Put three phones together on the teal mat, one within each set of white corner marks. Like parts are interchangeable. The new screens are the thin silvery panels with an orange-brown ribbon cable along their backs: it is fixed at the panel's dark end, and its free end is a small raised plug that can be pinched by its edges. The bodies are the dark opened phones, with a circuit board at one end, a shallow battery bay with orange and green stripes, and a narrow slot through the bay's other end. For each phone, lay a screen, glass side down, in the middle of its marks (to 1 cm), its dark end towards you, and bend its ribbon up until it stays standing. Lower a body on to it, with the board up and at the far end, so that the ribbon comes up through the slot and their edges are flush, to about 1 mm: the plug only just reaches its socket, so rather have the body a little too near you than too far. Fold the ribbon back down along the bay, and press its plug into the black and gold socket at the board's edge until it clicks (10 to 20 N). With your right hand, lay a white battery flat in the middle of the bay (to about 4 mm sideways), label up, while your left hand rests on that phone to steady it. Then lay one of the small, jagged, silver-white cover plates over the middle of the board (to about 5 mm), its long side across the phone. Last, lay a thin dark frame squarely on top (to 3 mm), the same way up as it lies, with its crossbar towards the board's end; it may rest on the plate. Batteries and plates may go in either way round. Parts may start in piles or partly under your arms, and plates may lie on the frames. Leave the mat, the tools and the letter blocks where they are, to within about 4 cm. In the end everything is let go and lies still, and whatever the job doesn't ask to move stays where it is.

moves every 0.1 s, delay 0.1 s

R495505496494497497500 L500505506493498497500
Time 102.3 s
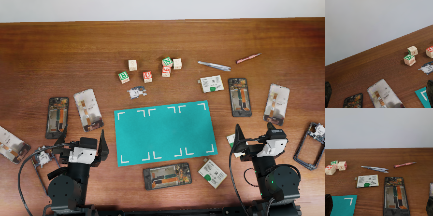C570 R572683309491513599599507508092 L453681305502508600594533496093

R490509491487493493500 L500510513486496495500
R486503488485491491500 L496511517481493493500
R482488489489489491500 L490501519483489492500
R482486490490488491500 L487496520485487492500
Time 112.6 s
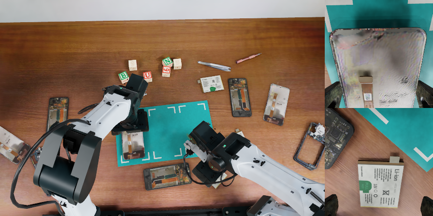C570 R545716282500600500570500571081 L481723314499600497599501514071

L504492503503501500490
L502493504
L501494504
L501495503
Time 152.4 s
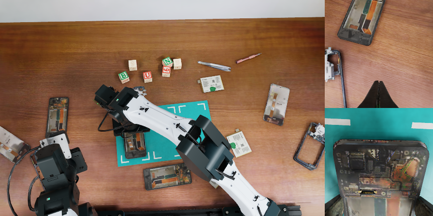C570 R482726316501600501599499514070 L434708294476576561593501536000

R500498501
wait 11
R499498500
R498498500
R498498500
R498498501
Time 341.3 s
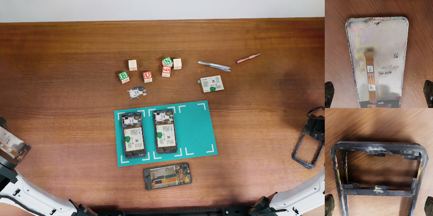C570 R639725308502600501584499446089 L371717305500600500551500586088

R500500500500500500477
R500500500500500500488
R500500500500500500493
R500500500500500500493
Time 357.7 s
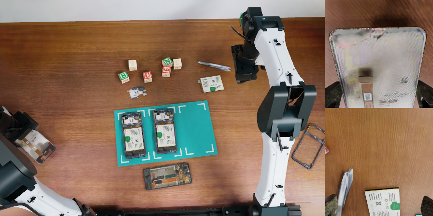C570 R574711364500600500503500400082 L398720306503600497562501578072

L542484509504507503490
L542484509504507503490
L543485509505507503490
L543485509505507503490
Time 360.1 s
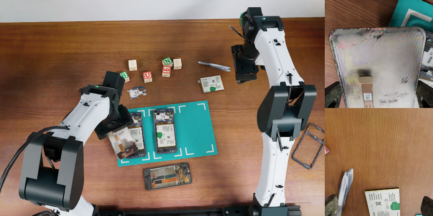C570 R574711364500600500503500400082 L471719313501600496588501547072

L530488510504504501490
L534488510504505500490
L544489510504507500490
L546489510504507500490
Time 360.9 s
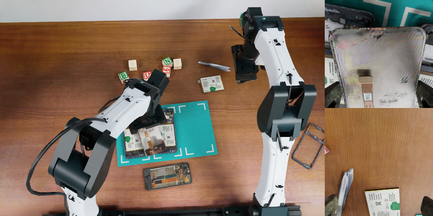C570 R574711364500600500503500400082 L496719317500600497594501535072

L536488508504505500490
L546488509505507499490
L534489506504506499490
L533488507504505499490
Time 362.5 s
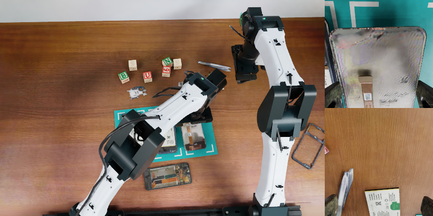C570 R574711364500600500503500400082 L531721321499600497599501517072

L514494503504503499490
L514493503504503499490
L514493502504503499490
L513493503504503499490
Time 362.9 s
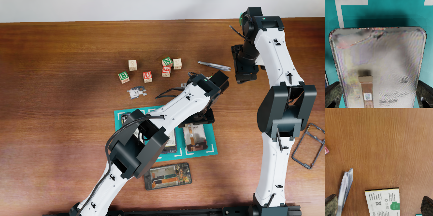C570 R574711364500600500503500400082 L533723321499600496599502516072

L511492502504502499490
L510489503504502498490
L509488503504502498490
L509488503504502498490
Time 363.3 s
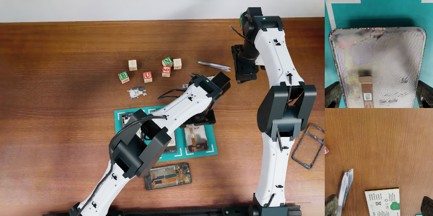C570 R574711364500600500503500400082 L534724321498600496599502515072

L509488503504502498490
L508488503504502498490
L507489503504502499490
L504491503503501499490
L502492503
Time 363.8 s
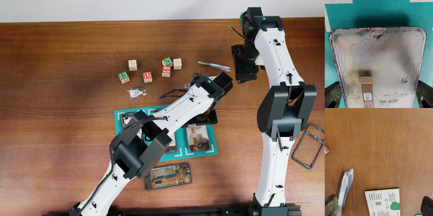C570 R574711364500600500503500400082 L536723321499600498599501514072

L500494502
L500495501
L500495501
L500495501
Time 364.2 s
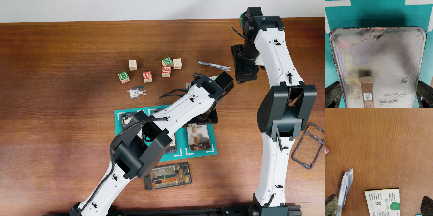C570 R574711364500600500503500400082 L536723321499600499599501514072

L501495501
L501495500
L501495501
L501495501
L500496501
L500498500
hold
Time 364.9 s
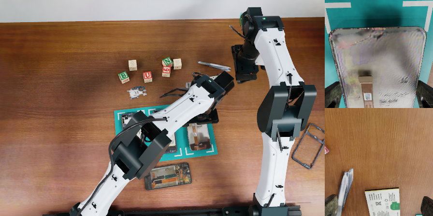C570 R574711364500600500503500400082 L536722322500600499599500514072

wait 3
L499505501
L499509503
L499511503501500500490
L498514504
L495514501
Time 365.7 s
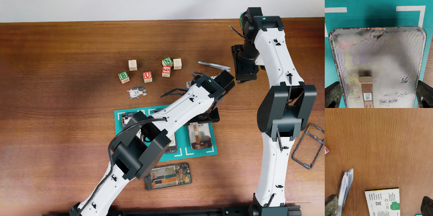C570 R574711364500600500503500400082 L538722323502600502599498514072

L492517498
L492520498
L491521497498500502490
L491520497498500503490
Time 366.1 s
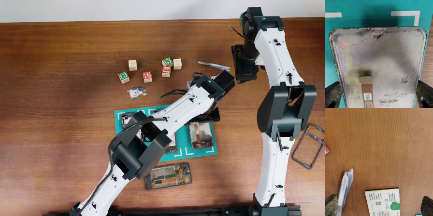C570 R574711364500600500503500400082 L538723324503600503599496514072

L491517496497500503490
L492513498498500503490
L492513498498500503490
L493513497498500503490
L492513498498500502490
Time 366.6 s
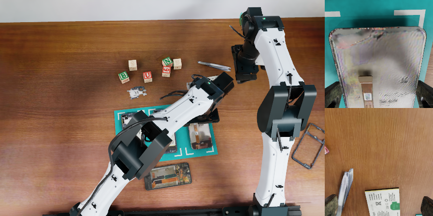C570 R574711364500600500503500400082 L538724323503600503599497514072

L493512498498500502490
L495509497
L497505499
L497505500
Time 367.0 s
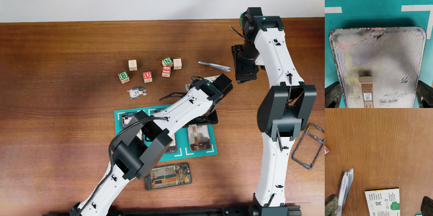C570 R574711364500600500503500400082 L537726323502600502599498514072

L498504500
L498504500
L499504499
L500504499
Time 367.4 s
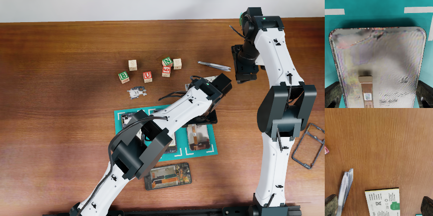C570 R574711364500600500503500400082 L536726323502600502599498514072

L500504499
L500503499
L500503499
hold
hold
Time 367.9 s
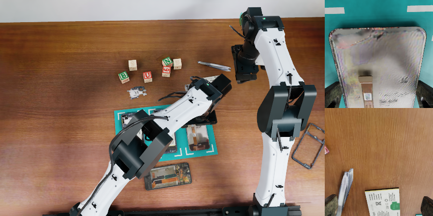C570 R574711364500600500503500400082 L536727323501600501599499514072

hold
L501500500500500500519
L501500500500500500519
L500500500500500500513
hold
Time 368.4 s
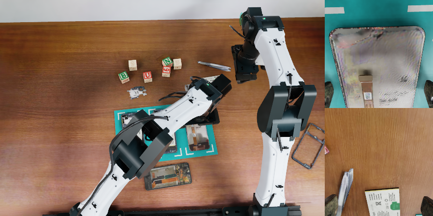C570 R574711364500600500503500400082 L536727323501600501599499514089

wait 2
L505487505502500498500
L510475509504500495500
L508476507503500496500
L504479504502500498500
L498488503499500500500
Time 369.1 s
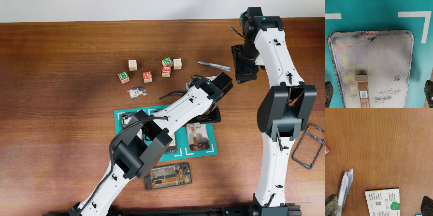C570 R574711364500600500503500400082 L537725324502600502599498514090

L498492506499500501500
L498496508499499500500
L497500507
L494495507499500501500
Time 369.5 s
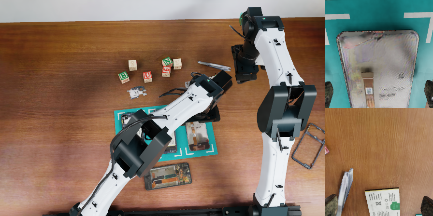C570 R574711364500600500503500400082 L536725324500600500599500514090

L492487509498500501500
L496487509
L501489509
L502493505
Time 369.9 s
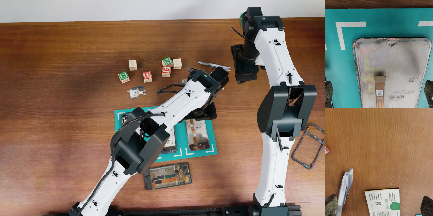C570 R574711364500600500503500400082 L533723325498600498599503515090

L503494503
L503495502
L503494503
L503495502
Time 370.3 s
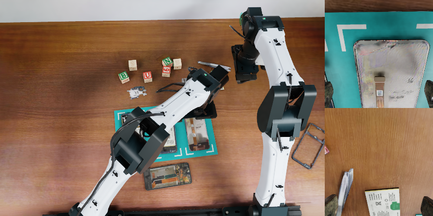C570 R574711364500600500503500400082 L533723326498600498599503515090

L502497501
hold
hold
hold
L498504497499500500480
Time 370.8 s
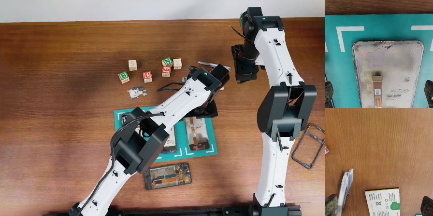C570 R574711364500600500503500400082 L533722326498600499599502514090

L496507495498500501480
L493509493498500502490
L494508494498500502479
L497505497500499500480
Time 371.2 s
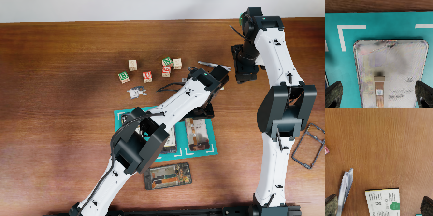C570 R574711364500600500503500400082 L533723326497600497599503514065

L500503500501499499471
L500504500501499499479
L499505500500499500487
L498508498
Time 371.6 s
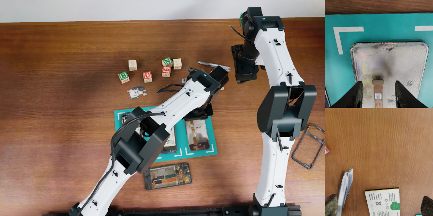C570 R574711364500600500503500400082 L533724326498600499599502514030

L497509498
L497509497
L496509496
L496508496
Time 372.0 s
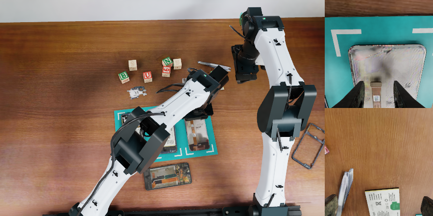C570 R574711364500600500503500400082 L534724327499600499599501514028

L497508496
L497507497
L497506497
L498504498
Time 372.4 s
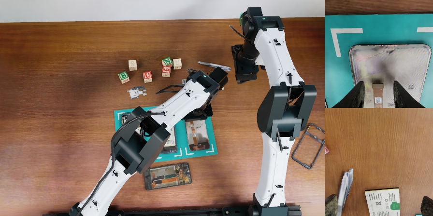C570 R574711364500600500503500400082 L533725326498600499599502514028

L499502499
hold
hold
L500500500500500500480
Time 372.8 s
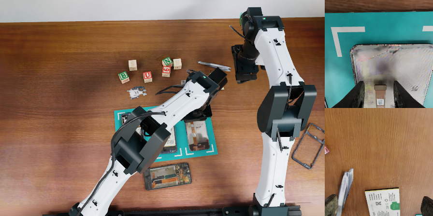C570 R574711364500600500503500400082 L533726326498600498599502514028

L500500500500500500480
L500500500500500500493
hold
hold
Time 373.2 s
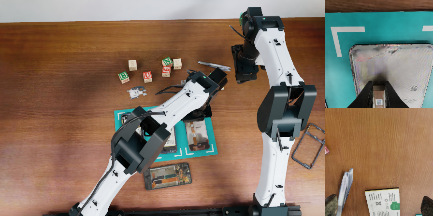C570 R574711364500600500503500400082 L533726326498600498599502514011

hold
L509486502503501497500
L517472504506501494500
L514471502505501495500
L510471501503500497500
L508468497503501498500
L508465494503501497500
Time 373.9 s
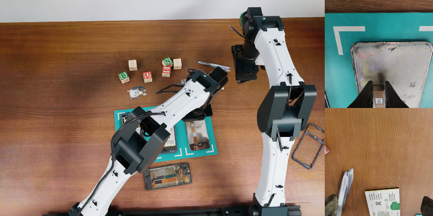C570 R574711364500600500503500400082 L533724326498600498599502515011

L505467488502501498500
L504466483501501499500
L506464483502501498500
L508465485503501497500
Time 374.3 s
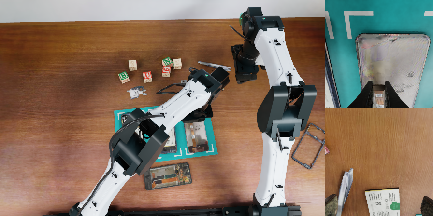C570 R574710364500600500503500400082 L532722323496600495599505516011

L508468486503501497500
L507469486503501497500
L507471485503502497500
L507472484503502497500
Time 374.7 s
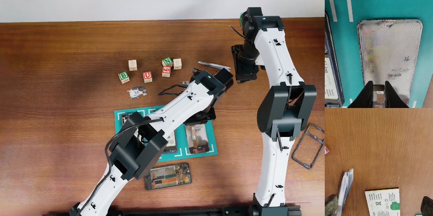C570 R574710364500600500503500400082 L533716320496600496599505516011

L507473484503501497500
L506475485502501497500
L506476486502501497500
L505477486502501497500
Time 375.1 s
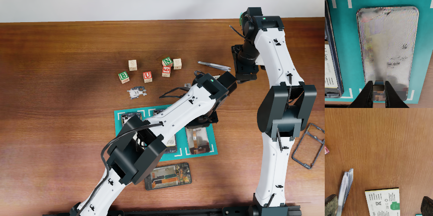C570 R574710364500600500503500400082 L534714316496600496599504516011

L505477486503501498500
L506477486503502498500
L505478488503502497500
L504479491502501497500
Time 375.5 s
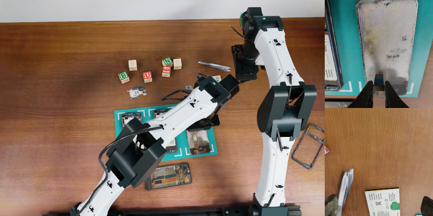C570 R574710364500600500503500400082 L535713314496600496599504516011

L503480494502501497500
L504481495503501497500
L504481496503502497500
L504481496503502497500
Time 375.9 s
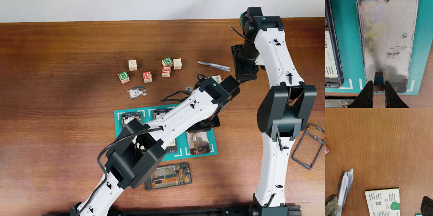C570 R574710364500600500503500400082 L535712313496600496599504516011

L504483496502501497500
L502489497
L501496499
hold
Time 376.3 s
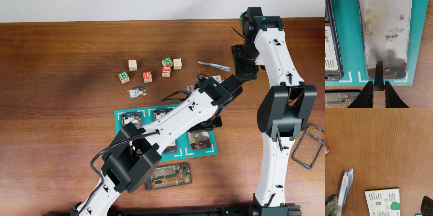C570 R574710364500600500503500400082 L536707312499600499599501515011

hold
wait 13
L501501497
L501500494
L501500492
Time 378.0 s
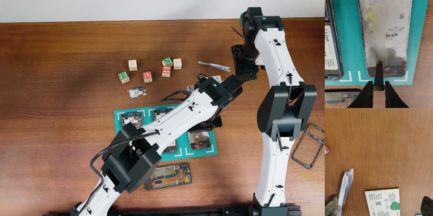C570 R574710364500600500503500400082 L536707312499600499599501515011

L501500490
L500499490
L500499490
L499498491
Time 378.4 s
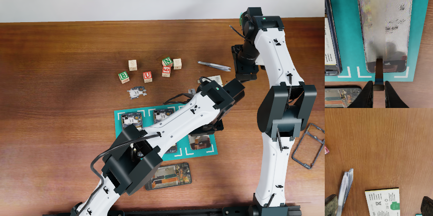C570 R574710364500600500503500400082 L536708309498600497599502515011

L500496493
L501494493
L501494494
L501495496
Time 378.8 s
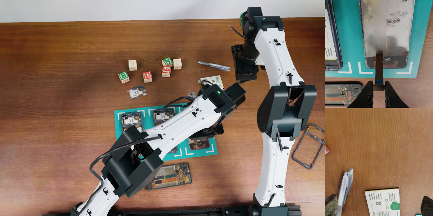C570 R574710364500600500503500400082 L536708306497600497599504515011

L501495498
L501495500502500498521
L500496500502500498521
L500495500502500498512
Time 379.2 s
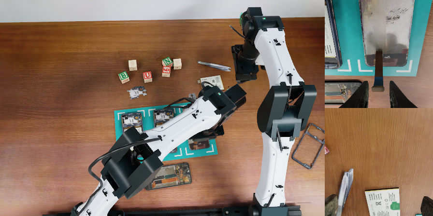C570 R574710364500600500503500400082 L536708305497600497599503515025

L500495500
L501495500
L501497500
L504493500501500499500
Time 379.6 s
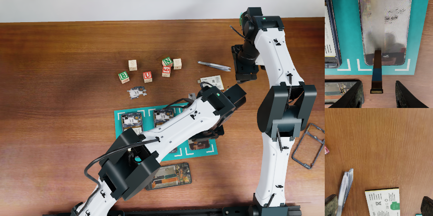C570 R574710364500600500503500400082 L537707305499600498599501515031

L507487500502500497500
L506486498502500498500
L503487496501500499500
L501489496
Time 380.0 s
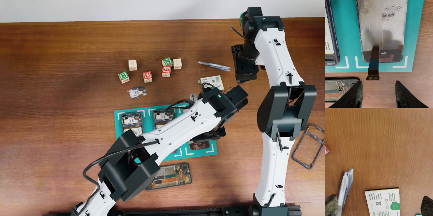C570 R574710364500600500503500400082 L537705304500600499599501515031

L499492496500500500500
L499493497
L498496498
L499498499
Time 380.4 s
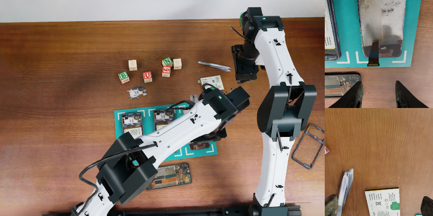C570 R574710364500600500503500400082 L538703303500600499599500515031

L499498499
L499498499
L499498499
hold
hold
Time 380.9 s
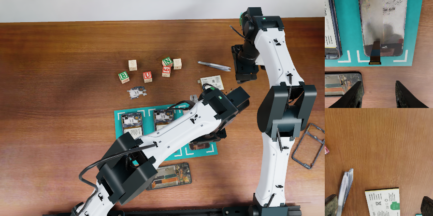C570 R574710364500600500503500400082 L537703303499600499599501515031

L501498501
L501498501
L501498501
L501498501
L501498501
L501498501
L501499501
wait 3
L500493500500502500500
L498487498500504500500
L493491492499512501500
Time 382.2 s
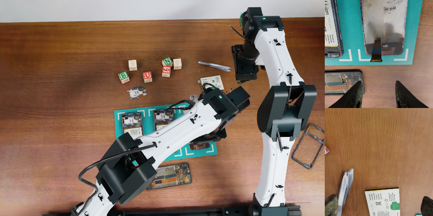C570 R574710364500600500503500400082 L537702302499600498599501515031

L488498487499519502500
L486502484499525502500
L485505483499528503500
L486507485499529502500
